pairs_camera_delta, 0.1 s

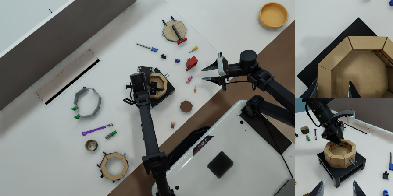R 252 -105 1020, -96 10 27, -5 -98 22, 38. L -5 -66 1126, 10 -30 95, 99 11 -7, 38. Camera 1200, -2 -22 -98

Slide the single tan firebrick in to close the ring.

R: position x=-2 y=+6 z=-6 rotation rx=-0.1 ry=-1.6 rz=-2.2 grip=+1 | L: position x=-8 y=+2 z=-8 rotation rx=+0.2 ry=-1.3 rz=-0.6 grip=+1
